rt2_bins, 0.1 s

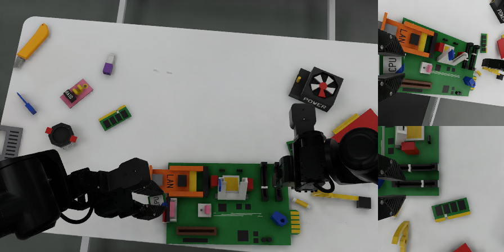R 356 -169 84, 0 0 -100, 8 -100 0, 23. L 276 124 138, 9 -58 -81, -96 -28 10, 28. Camera 128 38 1158, 31 3 -95, 10 -99 0

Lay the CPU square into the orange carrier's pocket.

0 128 129 126 128 128 128 199 128 128 128 128 128 128 214
